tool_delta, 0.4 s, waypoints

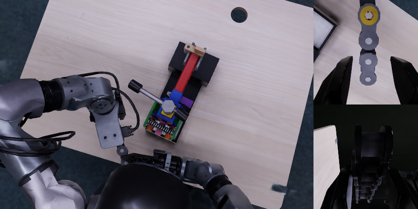R -74 963 33, -98 -1 18, 0 -100 -1, 31. L -109 917 121, 2 98 -18, -98 -2 -22, 42. Camera 1082, 0 99 17, 100 0 0

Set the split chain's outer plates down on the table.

R500500500500500500469 L505495517500506497501
